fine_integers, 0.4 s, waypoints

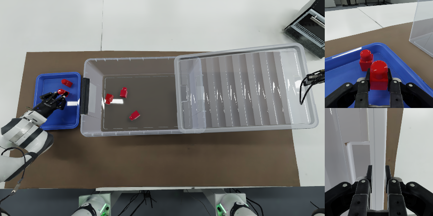R 640 -630 260, 0 -12 -99, 4 -99 12, 21. L 659 556 51, 81 -39 -43, -43 -90 1, 32. Camera 427 10 879, 17 -1 -99, -1 -100 1
63982,-62979,25958,30207,581,13,2059,65904,55599,5139,24100,-5399,15179,3173

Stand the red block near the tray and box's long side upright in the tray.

64049,-62987,25944,30360,528,44,0,65901,55602,2555,24145,-5471,15072,32
